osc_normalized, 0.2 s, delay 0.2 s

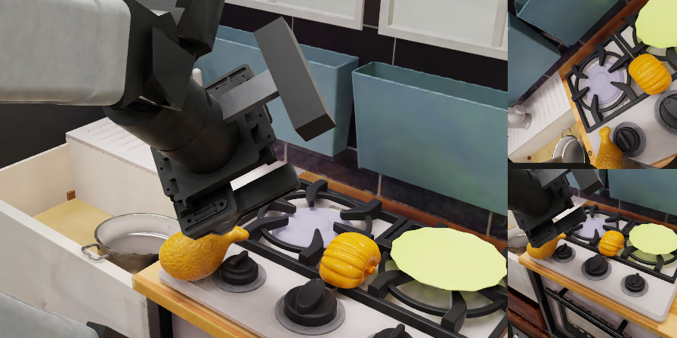R 248 99 88, 73 10 -68, -40 -74 -54, 66. Camera -146 -274 398, 69 56 -46, 63 -77 0

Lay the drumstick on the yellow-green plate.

[-0.017, 0.049, -0.048, -0.132, 0.054, 0.059, -0.79]
